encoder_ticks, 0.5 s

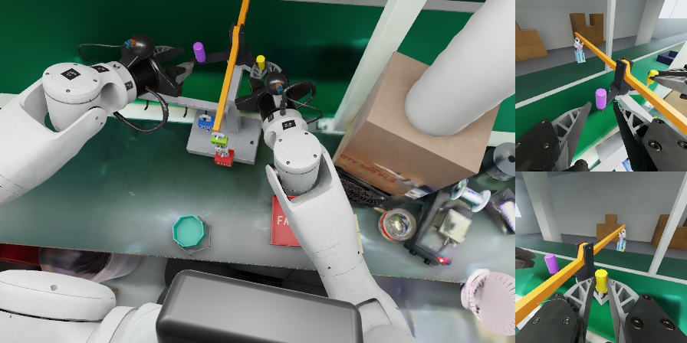R joints -83 -86 55 -105 9 33 -12, 517 82 287, 87 42 -25, 43 -90 0, 18. L joints 92 -21 -78 -113 -65 26 -2, 498 239 294, 77 -41 -50, -47 -88 0, 41. Camera 107 6 907, 27 5 -96, 20 -98 0
1103,1065,2671,852,2147,2422,1917,18,3099,1812,1157,757,1310,2339,2025,41

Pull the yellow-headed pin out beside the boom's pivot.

916,1199,2644,870,2126,2181,1954,0,3099,1812,1157,757,1310,2339,2025,42
